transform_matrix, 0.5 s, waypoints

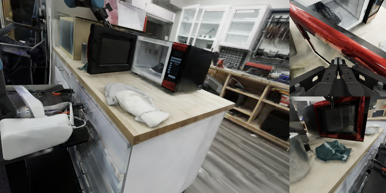R 572 245 253, 54 -35 -76, -54 -84 1, 1. Camera 130 -659 267, 62 69 -37, 78 -60 19
matrix: 0.648 -0.539 0.539 0.572 -0.407 -0.842 -0.353 0.245 0.644 0.010 -0.765 0.253; gripper: 0.001

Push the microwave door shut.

matrix: 0.682 -0.459 0.569 0.584 -0.346 -0.888 -0.302 0.204 0.644 0.009 -0.765 0.253; gripper: 0.000
